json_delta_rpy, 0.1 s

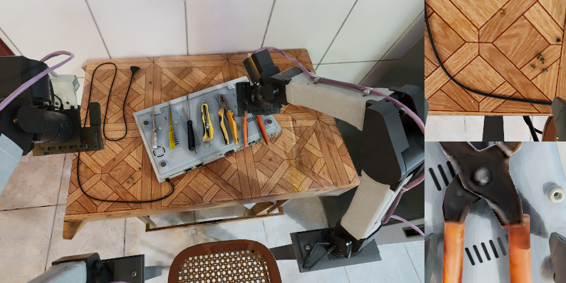R 416 -158 58, 49 -3 -87, -3 -100 2, 78. L 280 309 187, 46 0 -89, -1 -100 0, 86. Camera 2 66 694, 45 -11 -89, -13 -99 5

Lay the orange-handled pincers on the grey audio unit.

{"right": {"position": {"x": -0.8, "y": -1.2, "z": 24.5}, "rotation": {"roll": 0.3, "pitch": -0.3, "yaw": 0.1}}, "left": {"grip": 1.00}}
